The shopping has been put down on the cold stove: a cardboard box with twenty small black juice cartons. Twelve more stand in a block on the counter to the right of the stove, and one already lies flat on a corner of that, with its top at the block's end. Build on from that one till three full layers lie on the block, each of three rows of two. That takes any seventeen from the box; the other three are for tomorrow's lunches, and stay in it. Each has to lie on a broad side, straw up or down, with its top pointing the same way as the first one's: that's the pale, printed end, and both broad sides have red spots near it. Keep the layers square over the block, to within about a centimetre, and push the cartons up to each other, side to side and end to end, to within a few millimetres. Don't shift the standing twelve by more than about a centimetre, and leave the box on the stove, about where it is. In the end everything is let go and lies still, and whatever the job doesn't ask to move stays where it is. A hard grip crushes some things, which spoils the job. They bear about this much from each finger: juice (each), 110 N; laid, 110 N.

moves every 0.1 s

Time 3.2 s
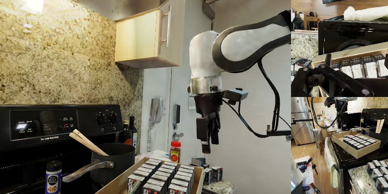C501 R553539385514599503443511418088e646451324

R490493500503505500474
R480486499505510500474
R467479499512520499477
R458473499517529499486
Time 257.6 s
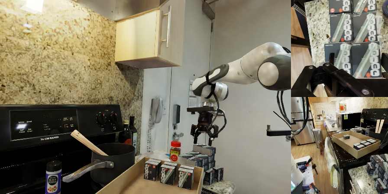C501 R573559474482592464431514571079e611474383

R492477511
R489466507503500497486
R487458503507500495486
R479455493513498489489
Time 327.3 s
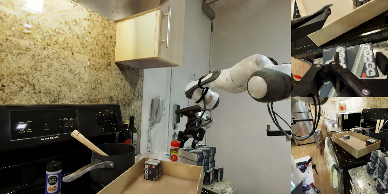C501 R549558455465568435432529567064e606483389

hold
R497498505
R493497509
R492488510
R491480511
R493468512502500499500
R495458513505500499500
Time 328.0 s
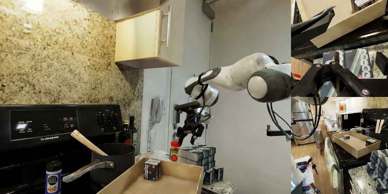C501 R548552456465569437431527567064e606482389

R505453518511500499500
R515451522517500498500
R527455535528499492500
R534461546538497488500
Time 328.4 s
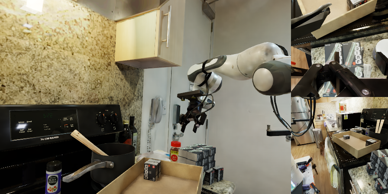C501 R553539465469582452431515571064e608476384

R530480542538496484525
R523498533534495483525
R512511518523496486521
R505518509515497490513
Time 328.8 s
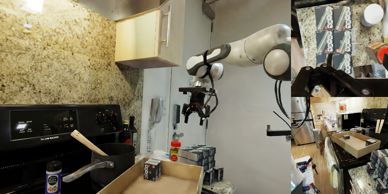C501 R561535476485597483429502571086e609467374

R501516503507498495500
R501510502504500498500
R500504502
R499500502
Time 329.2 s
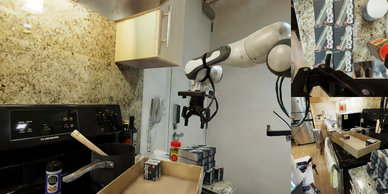C501 R562538476489598487429502570088e608466371

R497499502
R496499502
R496500502
R497501501
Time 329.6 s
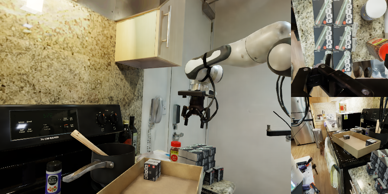C501 R561538476488599488429500570088e609466371

R498501501
hold
hold
hold
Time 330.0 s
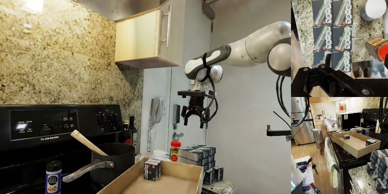C501 R561538476488599488429500570088e608466371

hold
hold
hold
hold
